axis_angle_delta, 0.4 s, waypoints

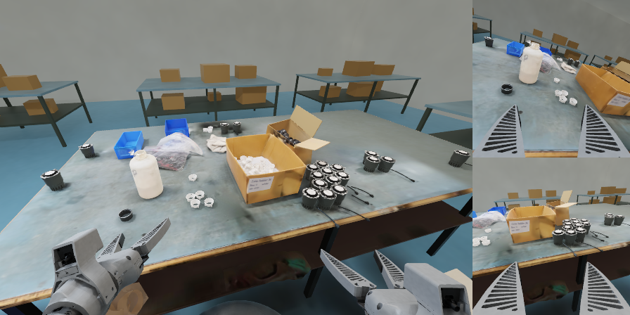R 157 -248 144, 92 2 -38, 1 -100 -3, 119. L 220 263 153, 93 2 -36, 13 -94 30, 119. Base. Camera -116 25 570, 86 0 -50, 0 -100 1

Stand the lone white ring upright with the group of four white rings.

right position: 0.0 0.0 0.0
left position: 0.2 0.2 -0.2; rotation: 0.51 0.83 -0.23 0.3
base: 0.2 -0.1 -0.1
